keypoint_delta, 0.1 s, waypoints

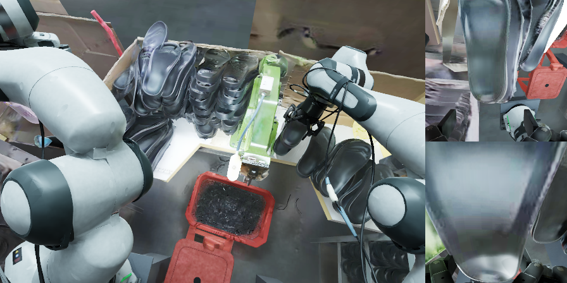R 330 808 396, -28 89 -37, 80 0 -60, 80. L -456 568 349, 6 92 -39, 97 -14 -19, 89. Camera 923, 0 91 41, 100 0 0

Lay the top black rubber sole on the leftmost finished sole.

R493497504539503473477500523 L489510510503502511512504503
